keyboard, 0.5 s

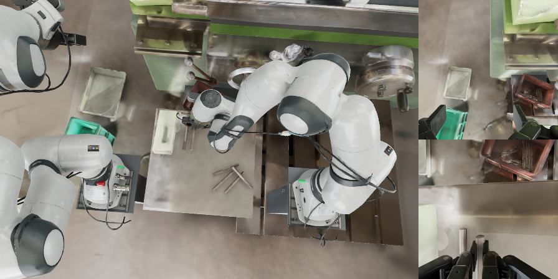R -54 1209 379, -20 98 3, 97 20 -11, 11. L -434 779 528, 4 88 48, 100 0 -8, 89. Camera 1242, 1 97 26, 100 -1 0

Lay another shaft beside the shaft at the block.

R> a2 f10 w1 x11
